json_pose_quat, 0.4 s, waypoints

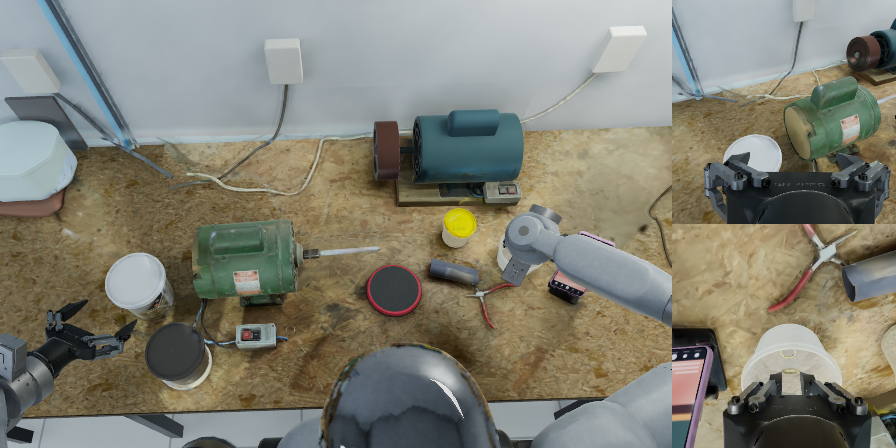R 502 -381 45, 35 -23 -91, 56 83 0, 21. L 303 456 280, 74 -30 -60, -39 -92 -1, 102. Camera -41 46 1210, 48 0 -88, -3 -100 -2
{"right": {"position": [0.502, -0.381, 0.045], "rotation": [0.205, 0.286, 0.934, -0.061], "gripper": 0.021}, "left": {"position": [0.303, 0.456, 0.280], "rotation": [0.083, 0.876, -0.181, 0.440], "gripper": 0.102}}

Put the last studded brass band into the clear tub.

{"right": {"position": [0.508, -0.385, 0.031], "rotation": [0.207, 0.286, 0.934, -0.062], "gripper": 0.019}}
